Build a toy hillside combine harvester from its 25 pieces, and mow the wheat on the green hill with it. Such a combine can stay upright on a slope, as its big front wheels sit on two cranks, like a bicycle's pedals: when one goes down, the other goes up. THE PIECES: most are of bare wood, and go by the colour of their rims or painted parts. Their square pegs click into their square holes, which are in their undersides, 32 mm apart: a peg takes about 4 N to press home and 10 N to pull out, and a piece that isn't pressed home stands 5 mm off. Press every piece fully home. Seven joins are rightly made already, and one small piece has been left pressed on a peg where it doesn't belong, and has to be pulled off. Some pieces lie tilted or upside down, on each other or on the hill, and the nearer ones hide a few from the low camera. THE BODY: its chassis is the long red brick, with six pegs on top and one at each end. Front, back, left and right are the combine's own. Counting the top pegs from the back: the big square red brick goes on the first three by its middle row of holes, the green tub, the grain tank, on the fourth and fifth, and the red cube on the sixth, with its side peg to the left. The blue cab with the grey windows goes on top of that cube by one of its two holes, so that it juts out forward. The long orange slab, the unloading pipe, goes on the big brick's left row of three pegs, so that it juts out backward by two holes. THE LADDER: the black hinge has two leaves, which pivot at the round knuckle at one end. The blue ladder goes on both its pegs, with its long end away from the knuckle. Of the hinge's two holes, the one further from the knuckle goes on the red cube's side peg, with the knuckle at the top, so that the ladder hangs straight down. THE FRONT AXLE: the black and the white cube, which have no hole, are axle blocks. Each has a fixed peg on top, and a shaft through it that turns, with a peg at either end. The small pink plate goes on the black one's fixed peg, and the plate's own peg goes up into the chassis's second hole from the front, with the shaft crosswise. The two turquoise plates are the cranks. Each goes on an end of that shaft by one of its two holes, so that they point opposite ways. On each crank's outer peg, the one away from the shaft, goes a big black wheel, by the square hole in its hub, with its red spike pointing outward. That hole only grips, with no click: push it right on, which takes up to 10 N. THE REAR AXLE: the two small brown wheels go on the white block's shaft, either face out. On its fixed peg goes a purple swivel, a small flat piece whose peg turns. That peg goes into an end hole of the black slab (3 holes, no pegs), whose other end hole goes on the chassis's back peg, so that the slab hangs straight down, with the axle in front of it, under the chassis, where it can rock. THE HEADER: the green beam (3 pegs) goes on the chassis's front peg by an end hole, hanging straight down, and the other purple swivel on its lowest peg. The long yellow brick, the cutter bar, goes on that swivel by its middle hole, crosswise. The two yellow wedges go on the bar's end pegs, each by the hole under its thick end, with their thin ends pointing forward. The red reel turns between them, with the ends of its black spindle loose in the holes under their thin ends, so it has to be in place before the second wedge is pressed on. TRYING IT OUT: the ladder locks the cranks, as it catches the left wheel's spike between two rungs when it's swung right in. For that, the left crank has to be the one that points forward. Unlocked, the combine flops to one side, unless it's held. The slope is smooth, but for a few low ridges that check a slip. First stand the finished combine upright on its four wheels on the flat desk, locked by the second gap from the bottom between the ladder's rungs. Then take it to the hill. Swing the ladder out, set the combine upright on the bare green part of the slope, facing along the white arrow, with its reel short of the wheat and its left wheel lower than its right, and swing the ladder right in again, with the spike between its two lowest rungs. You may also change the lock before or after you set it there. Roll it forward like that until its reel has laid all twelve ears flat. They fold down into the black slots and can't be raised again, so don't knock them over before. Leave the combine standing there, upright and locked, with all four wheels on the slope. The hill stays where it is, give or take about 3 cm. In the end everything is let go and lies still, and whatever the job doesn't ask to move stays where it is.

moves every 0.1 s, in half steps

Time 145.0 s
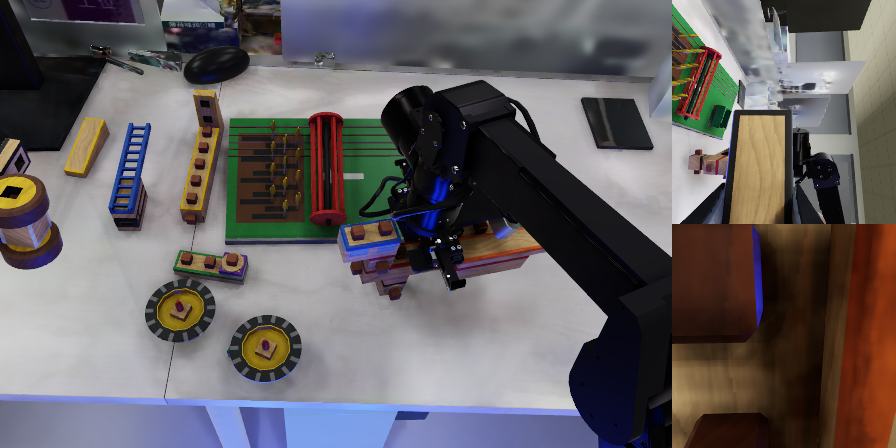C556 R532658352497600508528509405031 L427613340573506569507400501031

R500470558550450531490
R500468554558446526490
R500464552562446522490
R497458546565444516490
